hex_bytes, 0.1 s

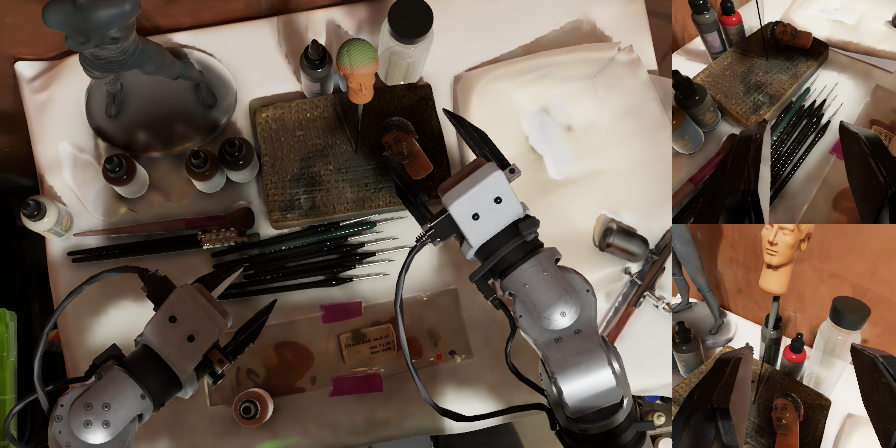R 72 696 185, -55 19 81, 80 -16 58, 54. L -74 738 65, 63 45 63, 71 -1 -70, 37. Camera 870, 0 99 16, 100 0 0

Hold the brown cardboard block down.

85C7E480F7EA8848003D08407D98858268117F79BE
